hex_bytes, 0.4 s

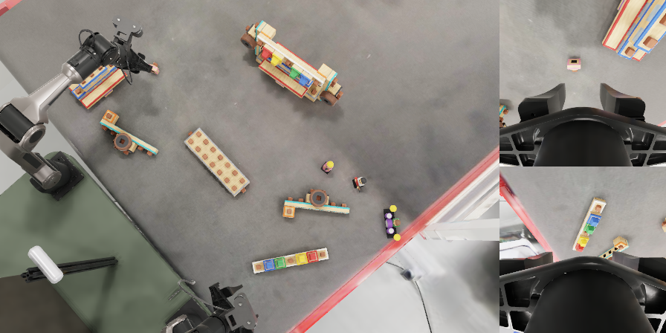R -11 1282 -164, 47 83 31, -49 -5 87, 76. L -331 1350 496, 11 97 24, -91 0 42, 50. Camera 1498, 0 99 14, 100 0 0

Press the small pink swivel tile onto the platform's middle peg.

7FE7FF7E07EF7E27F51948008008008008008006BE
